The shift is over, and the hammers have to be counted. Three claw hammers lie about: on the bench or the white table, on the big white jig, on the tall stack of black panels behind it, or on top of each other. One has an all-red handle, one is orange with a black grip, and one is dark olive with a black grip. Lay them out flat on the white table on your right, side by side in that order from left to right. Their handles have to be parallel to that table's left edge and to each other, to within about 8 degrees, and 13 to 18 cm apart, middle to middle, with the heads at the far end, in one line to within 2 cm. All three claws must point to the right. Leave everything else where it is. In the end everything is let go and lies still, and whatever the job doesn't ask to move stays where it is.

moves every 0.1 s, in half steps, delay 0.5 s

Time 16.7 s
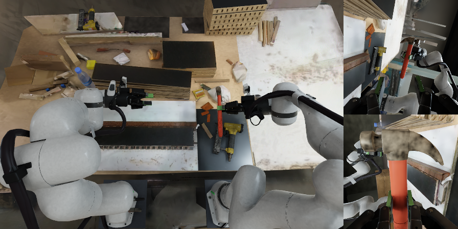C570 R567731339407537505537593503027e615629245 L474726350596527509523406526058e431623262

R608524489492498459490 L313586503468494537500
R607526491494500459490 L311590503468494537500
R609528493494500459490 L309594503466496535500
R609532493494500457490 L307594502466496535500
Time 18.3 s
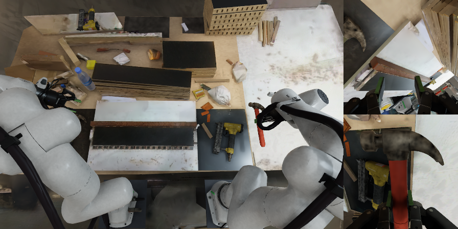C570 R628759331472596500596528502027e600624250 L369751351557582501553462576058e410638281

R535562508502506480490 L329592485464500522500
R529546509501506486490 L367582482470502515500
R525534509501506490490 L397576482477506510500
R523516508501506492490 L434566481481508504500
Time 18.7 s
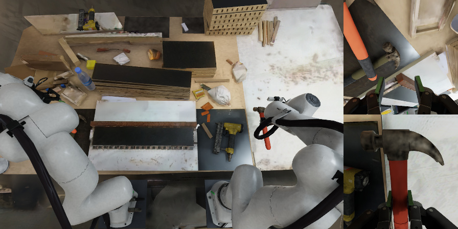C570 R637769330489599499599511503027e606626251 L346757351546589494552478583058e403649289

R523504508501506494490 L458558478486508503500
R525498511501504494490 L474552477488508501500
R527494511501504494490 L481548474488508499500
R527494509501504494490 L485546470488508499500
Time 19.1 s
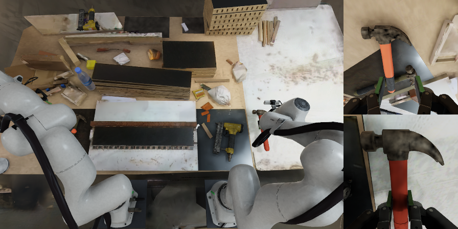C570 R640779330497600500600503503027e613630254 L325762352537592486549493587058e393663295

R527494509501504494490 L483548468488508499500
R523496508499504494490 L487546475490506499500
R515498508 L493538485494506497500
R506500505 L499522494
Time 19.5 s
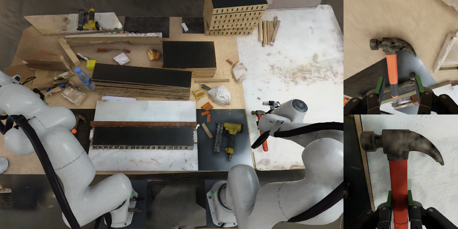C570 R640781330497600500600503502027e615631255 L320764353535592485550496587058e389670296

L502506500
L502494502
R501500494 L502490502
R501500494 L502492500
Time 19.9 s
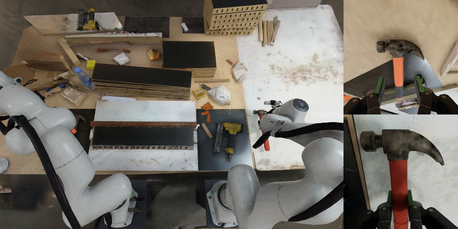C570 R643780331500600500600500501027e615631255 L318769349535591479551501586057e388674296

R500498496 L504496498
R500498496 L504498496
L504498496
L504498498
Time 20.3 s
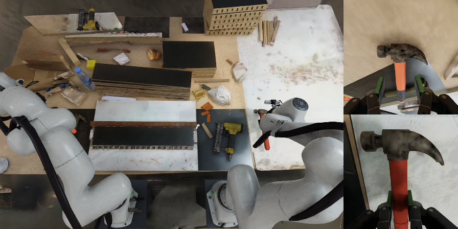C570 R643780332500600501600500500027e615632256 L317770349535591478553501585057e386676296

L506498499
L506498499
R498514500 L511514495502498502500
R498528500 L517532492
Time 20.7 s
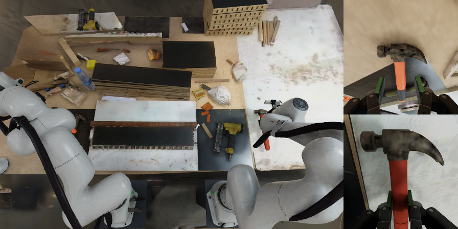C570 R643780331500600500600500500027e615632256 L317770349534591478553500585057e386676296

R498542502 L521552488
R498552504 L525566488501500506500
R497546508 L525564488501500506500
R499538512506502503490 L521556490501500506500
R499524514508502503490 L515538493
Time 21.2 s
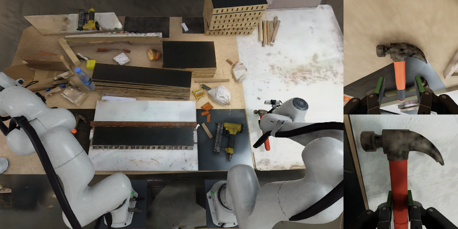C570 R643780331500600499600500501027e616632256 L318771349535591478553500585057e387676296

R499514514508502501490 L506524497504500504500
R497510512506502501490 L500512500504500504500
R495508510506502501490 L498504502504500504500
R495508508506502501526 L496502504503498506493
